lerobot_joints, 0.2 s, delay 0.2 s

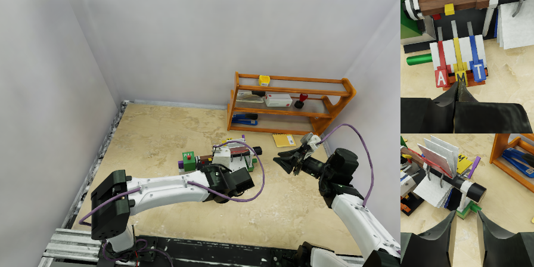R joints -7 66 35 11 -58 -17, 322 -221 198, 64 75 -18, 76 -65 0, 27. L joints -67 98 77 -50 -42 -61, 231 13 136, 71 6 -70, 7 -100 -2, 0. Camera -83 53 819, 62 4 -79, 8 -100 2
{"right_j1.pos": -7.3, "right_j2.pos": 65.9, "right_j3.pos": 34.6, "right_j4.pos": 11.1, "right_j5.pos": -58.0, "right_j6.pos": -17.0, "right_grip.pos": 30, "left_j1.pos": -67.2, "left_j2.pos": 98.4, "left_j3.pos": 76.6, "left_j4.pos": -49.6, "left_j5.pos": -42.4, "left_j6.pos": -61.3, "left_grip.pos": 0}

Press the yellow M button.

{"right_j1.pos": -7.3, "right_j2.pos": 65.9, "right_j3.pos": 34.6, "right_j4.pos": 11.1, "right_j5.pos": -58.0, "right_j6.pos": -17.0, "right_grip.pos": 32, "left_j1.pos": -67.0, "left_j2.pos": 97.4, "left_j3.pos": 78.8, "left_j4.pos": -50.3, "left_j5.pos": -44.1, "left_j6.pos": -60.1, "left_grip.pos": 0}
